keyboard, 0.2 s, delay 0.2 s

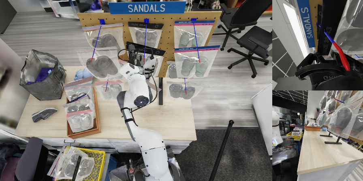R -75 655 646, -17 2 99, -9 99 -3, 50. Camera 1447, -6 87 49, 100 6 0

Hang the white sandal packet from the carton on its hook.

> s1 z16
